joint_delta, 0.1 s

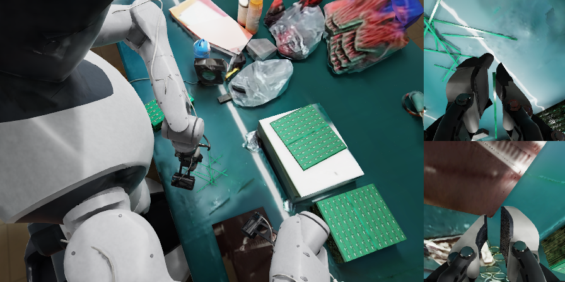R joints -4 -17 -21 -106 -70 -55 32, 321 -355 100, 0 0 -100, 94 34 0, 12. L joints 19 -71 18 -107 47 -33 -70, 216 30 78, 0 0 -100, -75 67 0, 2. Camera 105 -336 968, 22 40 -89, 88 -48 0

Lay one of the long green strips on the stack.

R500500500500500500500499 L483545510451514477510498
